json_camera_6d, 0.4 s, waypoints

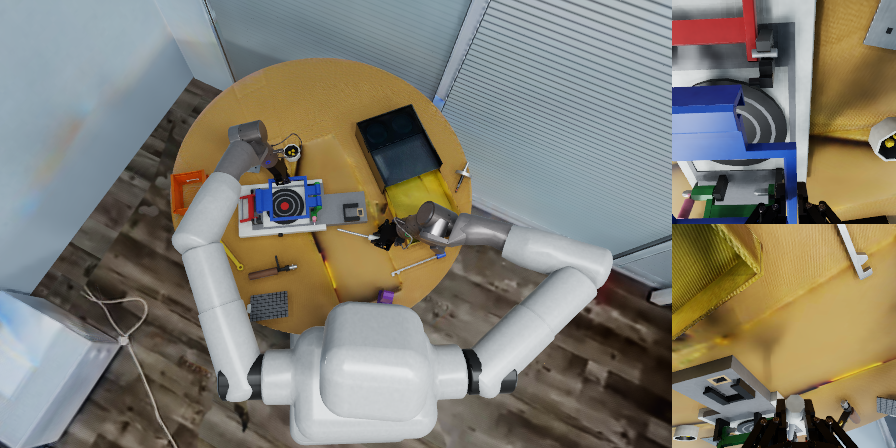R 118 43 1177, -50 20 85, -26 90 -36, 16. L -153 -142 1242, 26 29 92, -9 -94 32, 9. Camera 1227, 0 -31 -95
{"right": {"position": [0.118, 0.043, 1.177], "rotation": [0.830, 0.394, 0.394, -0.255, 0.898, -0.359], "gripper": 0.016}, "left": {"position": [-0.153, -0.142, 1.242], "rotation": [-0.961, 0.168, 0.221, -0.092, -0.943, 0.318], "gripper": 0.009}}

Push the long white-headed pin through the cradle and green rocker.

{"right": {"position": [0.082, 0.038, 1.141], "rotation": [0.698, 0.622, 0.354, -0.494, 0.777, -0.390], "gripper": 0.000}, "left": {"position": [-0.153, -0.142, 1.242], "rotation": [-0.961, 0.169, 0.220, -0.093, -0.943, 0.319], "gripper": 0.000}}
